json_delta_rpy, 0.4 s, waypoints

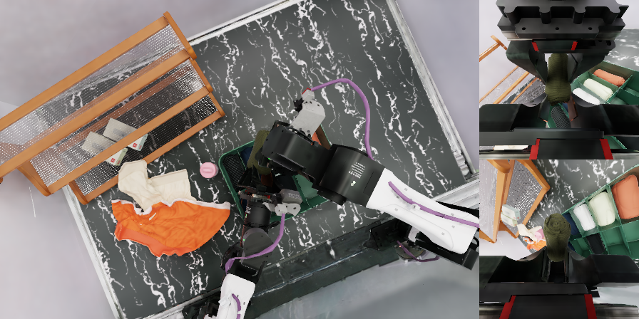R 356 13 221, 45 18 -88, -50 -76 -41, 35. L 347 35 192, 84 -54 -4, -51 -75 -42, 34. Camera 349 85 898, 3 -1 -100, -38 -92 0

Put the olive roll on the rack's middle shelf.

{"right": {"position": {"x": -2.8, "y": -11.8, "z": 10.0}, "rotation": {"roll": 0.8, "pitch": 0.1, "yaw": 0.3}, "grip": 0.57}, "left": {"position": {"x": 1.5, "y": 3.7, "z": 0.0}, "rotation": {"roll": 0.3, "pitch": 0.0, "yaw": 0.0}, "grip": 0.33}}
